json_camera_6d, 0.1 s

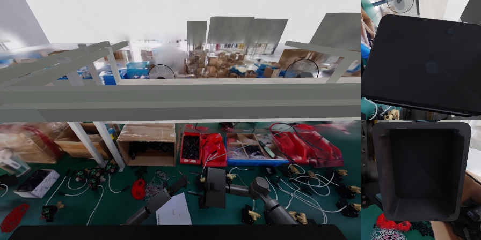R 50 285 559, -99 -16 3, 15 -89 42, 74. L 3 287 554, 81 -48 35, 5 -53 -84, 68. Base. Camera 837, 0 -78 -62
{"right": {"position": [0.050, 0.285, 0.559], "rotation": [0.043, -0.419, -0.907, 0.152, -0.894, 0.421], "gripper": 0.074}, "left": {"position": [0.003, 0.287, 0.554], "rotation": [-0.587, -0.698, 0.410, 0.046, -0.535, -0.844], "gripper": 0.068}, "base": [0.000, 0.000, 0.000]}

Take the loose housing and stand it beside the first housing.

{"right": {"position": [0.039, 0.284, 0.560], "rotation": [0.043, -0.420, -0.906, 0.152, -0.894, 0.422], "gripper": 0.074}, "left": {"position": [0.003, 0.287, 0.555], "rotation": [-0.589, -0.695, 0.412, 0.045, -0.538, -0.842], "gripper": 0.050}, "base": [0.000, 0.000, 0.000]}
